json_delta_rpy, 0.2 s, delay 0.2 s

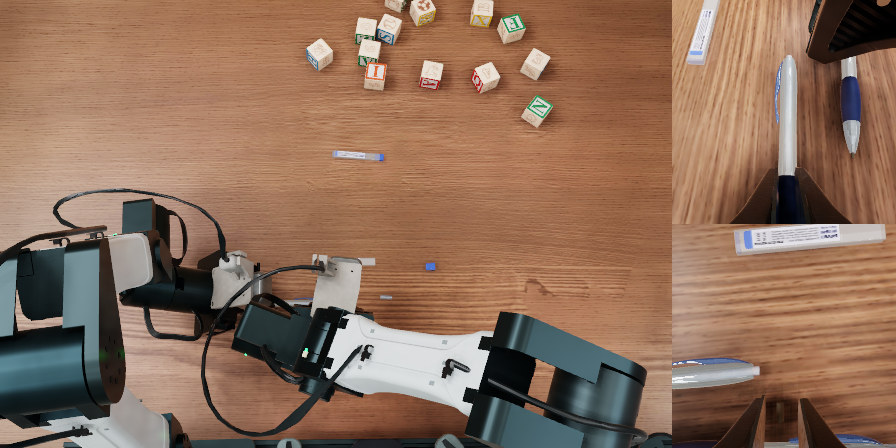R 188 50 17, 41 -7 -91, -12 -99 2, 18. L 214 144 15, -1 -79 -61, -100 -1 3, 11. Camera 30 54 898, 32 -1 -95, -1 -100 0

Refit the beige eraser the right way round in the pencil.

{"right": {"rotation": {"roll": -0.2, "pitch": 0.0, "yaw": -0.1}, "grip": 0.14}, "left": {"grip": 0.10}}
